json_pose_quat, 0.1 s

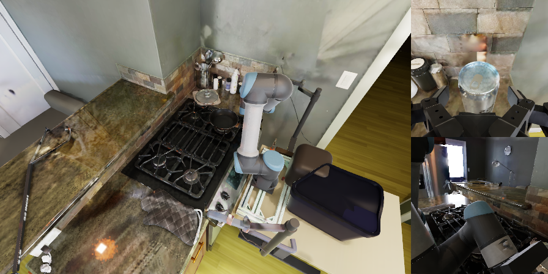R 301 -571 129, -3 -82 -57, -100 4 0, 85. Camera 33 706 1072, 31 -57 -76, -88 -47 0
{"arm": {"position": [0.301, -0.571, 0.129], "rotation": [0.333, 0.615, -0.638, 0.322], "gripper": 0.085}}

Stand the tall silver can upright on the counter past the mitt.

{"arm": {"position": [0.300, -0.576, 0.126], "rotation": [0.332, 0.615, -0.639, 0.322]}}
